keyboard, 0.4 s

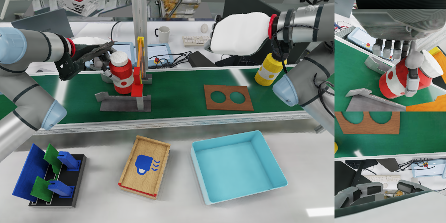R 207 423 544, 9 87 48, -100 8 4, 21, tips -26 101 205, -24 139 209, -33 93 138, -54 91 136, -77 93 132. L -158 527 536, 70 69 -19, 6 21 98, 83, tips 5 76 206, 5 180 205, 21 107 130, 41 110 127, 63 116 119. Camera 825, 4 83 56, 100 -5 0

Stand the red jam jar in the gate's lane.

R> z5 L> f12 x48
